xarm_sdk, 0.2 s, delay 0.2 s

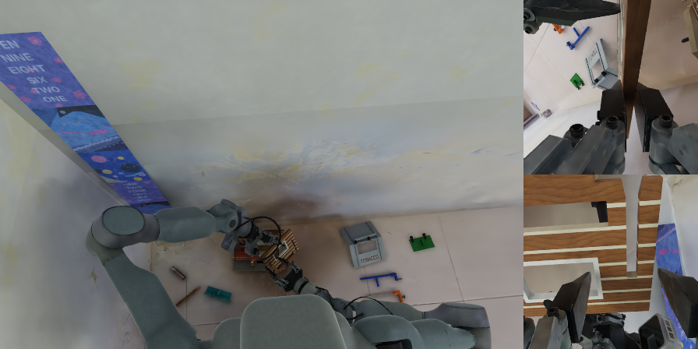R 278 -13 303, 67 64 -37, -64 75 14, 55. L 349 -44 315, -15 -64 -75, 55 58 -60, 8. Camera 64 36 1572, 41 -3 -91, -8 -100 -1
right.set_servo_cartesian([277.5, -12.8, 302.7, 158.8, 66.8, -159.3])
right.set_gripper_position(464)
left.set_servo_cartesian([348.8, -44.1, 314.7, -141.3, 15.5, 148.7])
left.set_gripper_position(66)

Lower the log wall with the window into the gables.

right.set_servo_cartesian([262.8, -25.6, 308.9, 158.9, 66.5, -159.1])
right.set_gripper_position(469)
left.set_servo_cartesian([348.8, -44.1, 314.7, -141.4, 15.5, 148.7])
left.set_gripper_position(0)
